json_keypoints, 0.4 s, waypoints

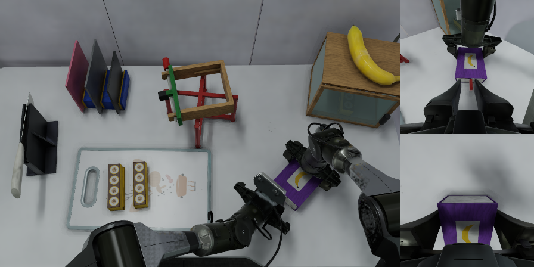R 337 -255 29, 5 -5 -100, -68 -73 0, 90. L 254 -161 80, 54 -54 -64, -69 -73 3, 27. Camera 5 4 999, 41 2 -91, 2 -100 -2
{"right": {"points": [330.3, -248.7, 148.2, 374.3, -214.5, 28.5, 299.4, -295.5, 28.6]}, "left": {"points": [189.2, -95.8, 157.2, 238.4, -178.2, 81.3, 270.5, -144.1, 79.7]}}

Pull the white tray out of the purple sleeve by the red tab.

{"right": {"points": [327.8, -249.4, 145.8, 368.5, -218.0, 26.4, 299.7, -290.6, 25.7]}, "left": {"points": [181.8, -109.5, 152.1, 234.0, -190.9, 77.4, 265.5, -157.5, 77.1]}}
